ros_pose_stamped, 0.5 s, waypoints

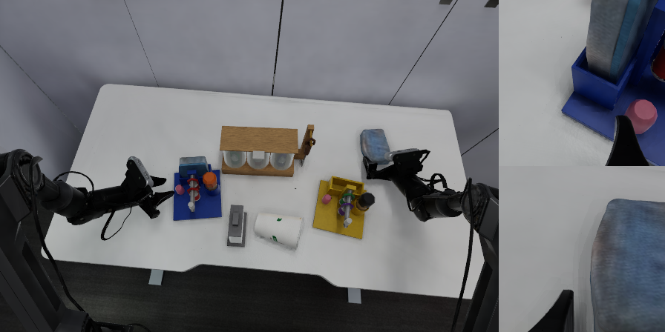R 533 -337 34, 83 24 -50, 27 -96 -1, 100. L 359 274 83, 49 -59 -64, -76 -65 1, 35. Camera 83 24 858, 42 4 -91, 9 -100 0
right_pose: {position: {x: 0.5332, y: -0.3367, z: 0.0340}, orientation: {x: -0.858, y: -0.114, z: -0.495, w: 0.072}}
right_gripper: {position: 0.0998}
left_pose: {position: {x: 0.3591, y: 0.2738, z: 0.0832}, orientation: {x: 0.823, y: -0.379, z: 0.383, w: 0.180}}
left_gripper: {position: 0.0355}

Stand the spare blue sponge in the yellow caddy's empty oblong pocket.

right_pose: {position: {x: 0.5422, y: -0.3304, z: 0.0236}, orientation: {x: -0.863, y: -0.119, z: -0.486, w: 0.073}}
left_pose: {position: {x: 0.3593, y: 0.2736, z: 0.0833}, orientation: {x: 0.823, y: -0.379, z: 0.383, w: 0.180}}
left_gripper: {position: 0.0358}
